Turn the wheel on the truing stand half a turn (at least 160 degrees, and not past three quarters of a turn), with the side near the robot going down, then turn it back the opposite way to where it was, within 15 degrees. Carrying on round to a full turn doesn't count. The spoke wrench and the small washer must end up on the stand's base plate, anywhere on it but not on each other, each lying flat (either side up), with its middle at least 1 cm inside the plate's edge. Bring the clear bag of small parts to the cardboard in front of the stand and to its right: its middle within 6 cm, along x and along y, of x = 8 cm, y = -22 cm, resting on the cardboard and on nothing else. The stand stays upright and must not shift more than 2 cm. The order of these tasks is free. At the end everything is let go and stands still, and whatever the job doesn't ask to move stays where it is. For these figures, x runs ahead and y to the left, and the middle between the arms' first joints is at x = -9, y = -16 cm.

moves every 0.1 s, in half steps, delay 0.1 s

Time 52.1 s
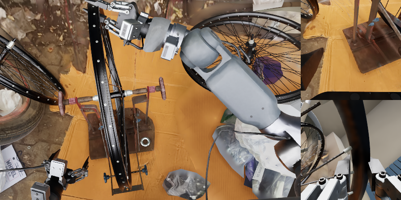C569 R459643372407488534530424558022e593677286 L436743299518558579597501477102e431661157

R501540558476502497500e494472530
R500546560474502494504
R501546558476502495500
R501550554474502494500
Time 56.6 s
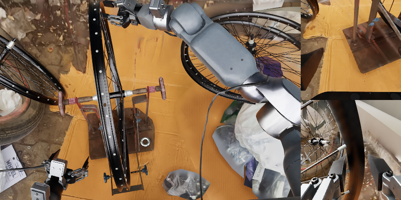C569 R457685401408523533528478594035e578660303 L436743299518558579597501477102e431661157

R494502494
R494502494
R496504494
R512500493
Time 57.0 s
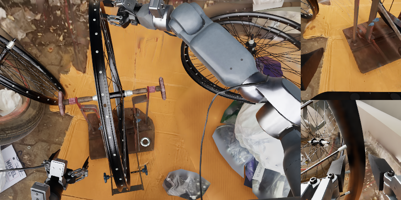C569 R456685401408523532527478594035e579660303 L436743299518558579597501477102e431661157

R525496487
R537492488
R537488486
R545484485
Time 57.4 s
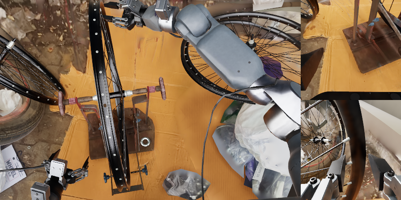C569 R462684398408524532527478594035e585661301 L436743299518558579597501477102e431661157

R551482483
R535486488e544494495
R527488486e538492494
R529490486
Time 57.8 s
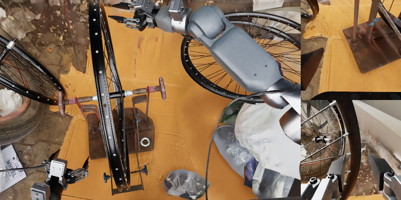C569 R469682395408523532527478594035e594662299 L436743299518558579597501477102e431661157

R535488492
R525492491
R517492491
R514494493
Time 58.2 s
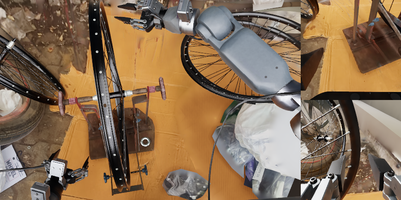C569 R475680394408523532527478594035e599661298 L436743299518558579597501477102e431661157

R514496495
R514496497
R514496497
R512496497
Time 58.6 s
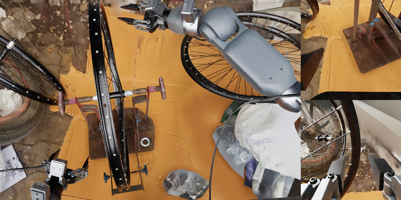C569 R477680393408523532527478594035e602661297 L436743299518558579597501477102e431661157

R512496497
R508498496
R506498500
hold
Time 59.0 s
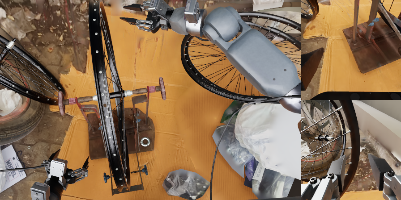C569 R478679392408523532527478594035e603661296 L436743299518558579597501477102e431661157

hold
hold
L476518505500496500483
L453538507498494500483
L458536504498494500487
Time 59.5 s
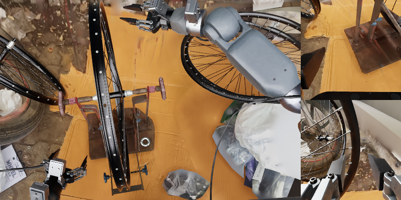C569 R479679392408523532527478594035e603661296 L432746300516558580598501479088e431662158

L458536506498494500472
L450542507498494500475
L439550508496492500482
L460534504498494500495
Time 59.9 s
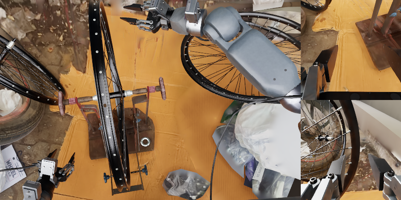C569 R479679392408523532527478594035e603661296 L422753301513559579599501483061e430666162

L462532504498496500480
L452540503498494498480
L436546504498492500486
L456532499498494500500
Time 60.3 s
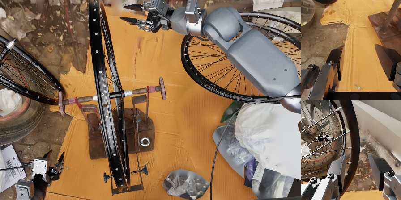C569 R479679392408523532527478594035e603661296 L413760302510560579599501487042e428670166

L456530499498494500488
L446532501498492500488
L432540498496490500491
L456526497498494500500
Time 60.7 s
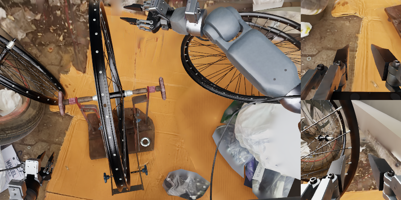C569 R479679392408523532527478594035e603661296 L404766302506561579600500492031e427672170

L452524495498494500500
L440526494498492500500
L424532494498490500500
L450522495498494500500
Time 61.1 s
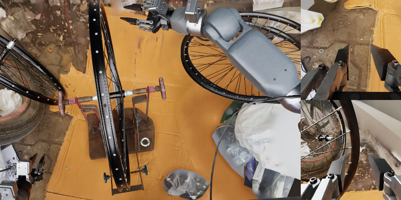C569 R479679392408523532527478594035e603661296 L393771301503562578600500497030e425675174

L448522493498494500500
L440524494498492500500
L424530492496490500500
L450520493498494500500
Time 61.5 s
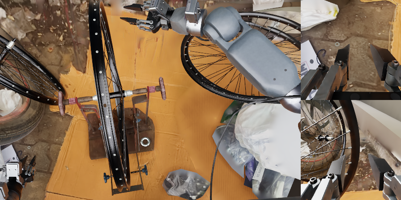C569 R479679392408523532527478594035e603661296 L382776300499563577600500501030e424677179

L465524508498494500500
L475532519
L477532525
L477528517500498502500
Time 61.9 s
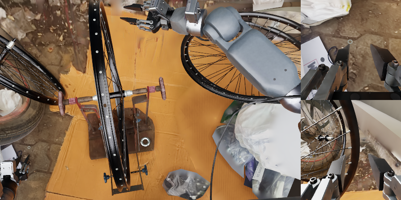C569 R479679392408523532527478594035e603661296 L376781303497564577600499504030e422680185

L483522511
L491518510
L497516510
L501514512
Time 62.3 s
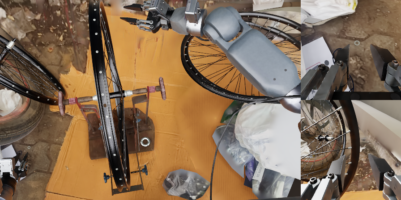C569 R479679392408523532527478594035e603661296 L374784306496563577600500505030e422682190

L501512510
L501512510
L501512510
L502512508
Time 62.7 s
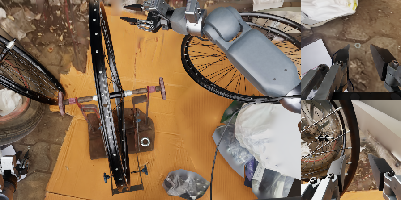C569 R479679392408523532527478594035e603661296 L374786308496564577600501505030e422683192

L504508504
L502504500
L502502498
hold
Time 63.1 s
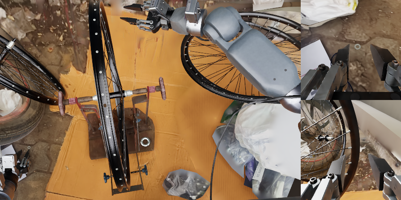C569 R479679392408523532527478594035e603661296 L374787309496564577600500505030e422684194

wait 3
L502506502498500498495
L502512506498500498495
L500510508500498500490
L498510508500498500492
L498512508500500500495
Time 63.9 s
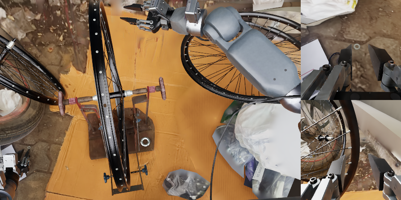C569 R479679392408523532527478594035e603661296 L374789310496564577600500506020e422685196

L497508510
L498510508
L498512508
L500510508
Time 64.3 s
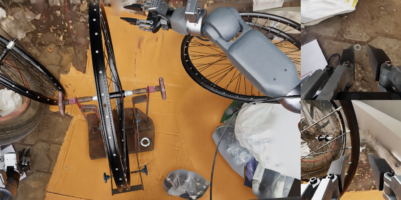C569 R479679392408523532527478594035e603661296 L374791311496564577600500505019e422686199

L500510508
L500510508
L500510508
L500512508
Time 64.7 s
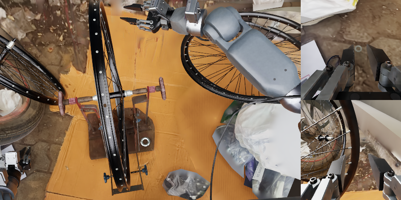C569 R479679392408523532527478594035e603661296 L374793313496564577600500505019e422687201

L500512508
L500510506
L500508502
L500504500
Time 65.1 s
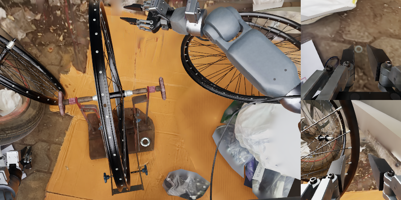C569 R479679392408523532527478594035e603661296 L373794314496564577600500505019e422687204

L500504500
hold
L500504502
hold
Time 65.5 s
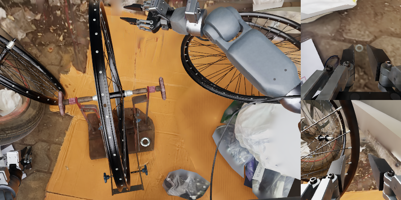C569 R479679392408523532527478594035e603661296 L373795314496564577600500505019e422688204

L502504500
hold
L502504500
hold
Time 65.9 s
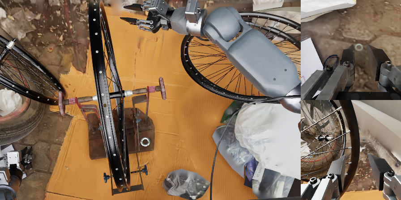C569 R479679392408523532527478594035e603661296 L373795314496564577600500505019e422688205

L500504502
L500504500
L500500500
L500500500
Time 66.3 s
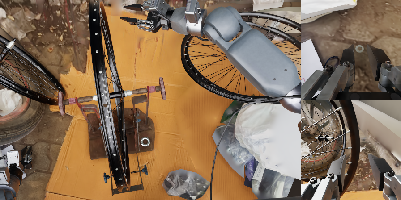C569 R479679392408523532527478594035e603661296 L373795314496564577600500505019e422688205

hold
hold
L500500500500500500495
L500500500500500500495
L500500500500500500492
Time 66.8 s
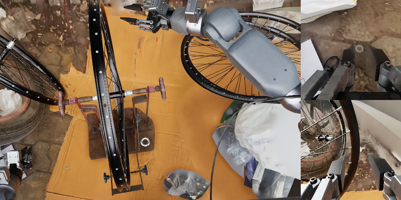C569 R479679392408523532527478594035e603661296 L373795314496564577600500505016e422688205

L500500500500500500493
L500500500500500500494
L500500500500500500495
L500500500500500500495
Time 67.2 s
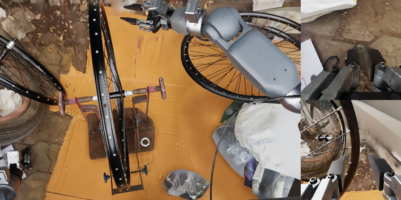C569 R479679392408523532527478594035e603661296 L373796314496564577600500505010e422688205

L500500500500500500495
L500500500500500500505
hold
hold
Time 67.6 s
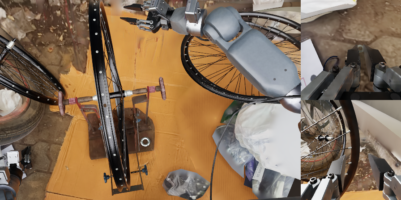C569 R479679392408523532527478594035e603661296 L373796314496564577600500505010e422687204

hold
L500480494
L501460486
L527444480502508502500
L558440475504518502500
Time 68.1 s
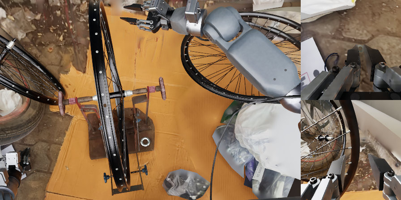C569 R479679392408523532527478594035e603661296 L375790311497565576600500503010e422685198

L575456478502522500500
L573470486502522500500
L573476490502522500500
L549486493500514500500
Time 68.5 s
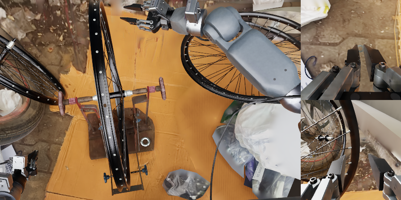C569 R479679392408523532527478594035e603661296 L390784307509564576599500488010e421681188

L547486493500514500500
L561484492500518500500
L575484486500522500500
L548488495502514500500
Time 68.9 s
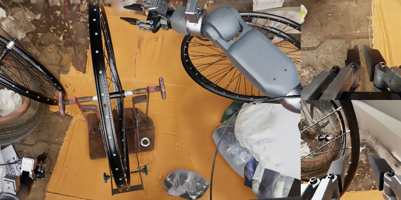C569 R479679392408523532527478594035e603661296 L401782304518564575597500477010e421678184

L546488495502514500500
L561488490500518500500
L577488486500522500500
L549490493500514500500
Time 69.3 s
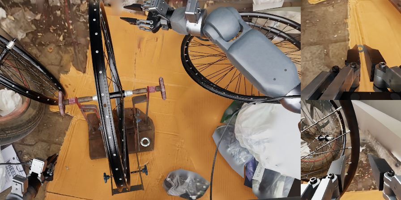C569 R479679392408523532527478594035e603661296 L413780302526564572594500466010e420676182

L549492493500514500500
L561492490500518500500
L577490486502522500500
L547492493502514500500
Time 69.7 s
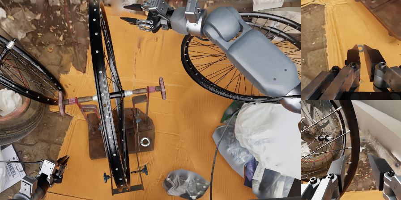C569 R479679392408523532527478594035e603661296 L424779300534564569590500456010e419674180

L549494493500512500500
L561494492500518500500
L579492491500522500500
L546494497502514500500
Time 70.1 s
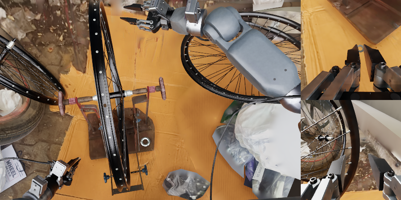C569 R479679392408523532527478594035e603661296 L435778298542564564584500446010e419674180

L541502516502506498500
L539512526500504500500
L542514531500506500500
L531510526
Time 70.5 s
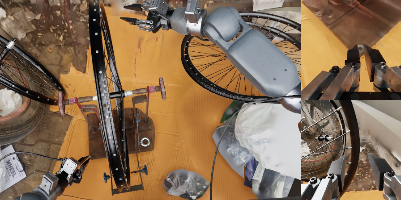C569 R479679392408523532527478594035e603661296 L444779302545564562581500442010e420676182

L521512523
L515512519
L509512519
L507510514
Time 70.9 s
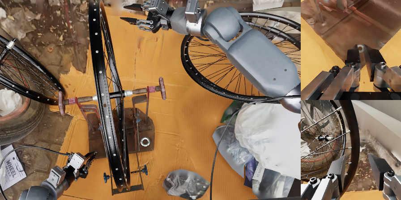C569 R479679392408523532527478594035e603661296 L447781305545564562581500441010e421679186

L505508512
L504506508
L502508508
L504512508
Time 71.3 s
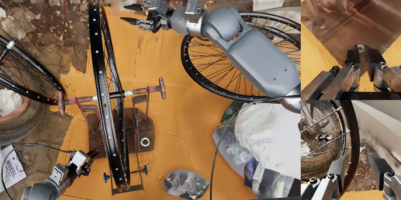C569 R479679392408523532527478594035e603661296 L448783307545564562581500441010e422681187

L504512508
L502508504
L498504502
L498502502500500500517
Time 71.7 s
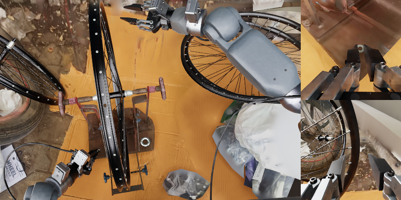C569 R479679393408523532527478594035e603661296 L449784308545564562581500441010e423682188

L498500502500500500517
L498500502500500500514
hold
hold
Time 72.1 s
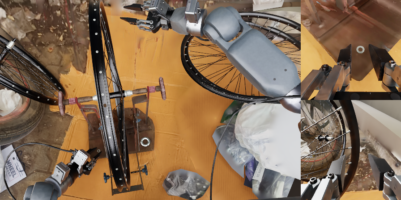C569 R479679393408523532527478594035e603661296 L449784308545564562581500441026e422681188

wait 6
L494484492
L489468483
L476452467
L471444456
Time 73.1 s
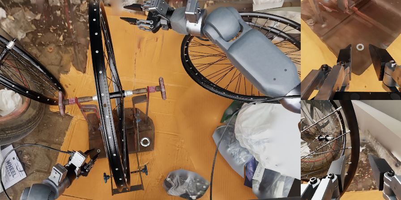C569 R479679393408523532527478594035e603661296 L446779305545564562581499441026e420678184

L467446452
L471448456
L476458465
L482466473
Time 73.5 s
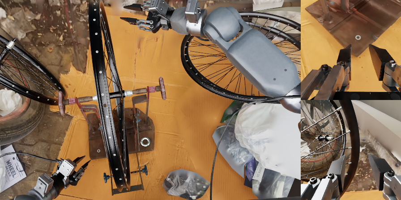C569 R479679393408523532527478594035e603661296 L440770296545564562581500441026e416669177

L493482486
L498492496
L502496500
L502496500
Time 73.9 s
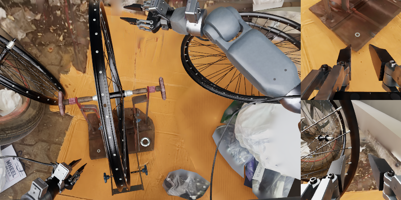C569 R479679393408523532527478594035e603661296 L439768294545564562581500441026e415666175

hold
hold
hold
hold
hold
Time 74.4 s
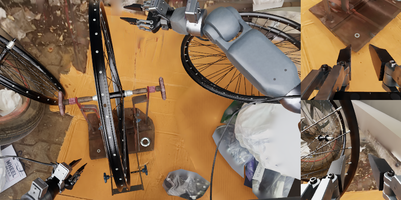C569 R479679393408523532527478594035e603661296 L439768294545564562581500441026e415666175

hold
hold
hold
hold
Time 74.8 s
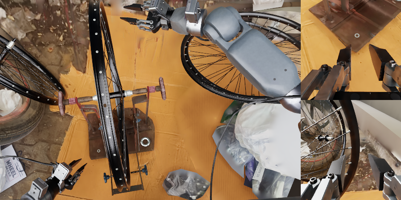C569 R479679393408523532527478594035e603661296 L439768294545564562581500441026e415666175

hold
hold
hold
hold
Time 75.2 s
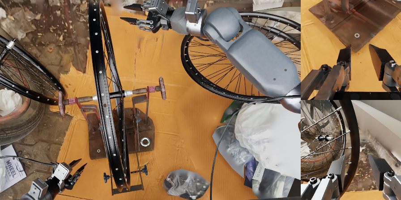C569 R479679393408523532527478594035e603661296 L439768294545564562581500441026e415666175

done
